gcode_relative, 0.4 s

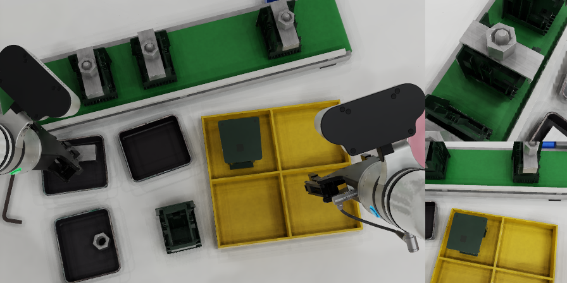R 291 -153 137, 33 4 -94, 14 -99 0, 61. L 416 179 35, 15 -23 -96, -85 -53 -1, 9. Camera 166 35 950, 23 -5 -97, -22 -97 0

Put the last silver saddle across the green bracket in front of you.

T1 G91 G1 X0.0 Y0.0 Z0.0 A0.0 B0.0 C0.0 S62.0
T2 G91 G1 X0.0 Y-0.3 Z4.8 A-0.1 B0.0 C-0.1 S0.0
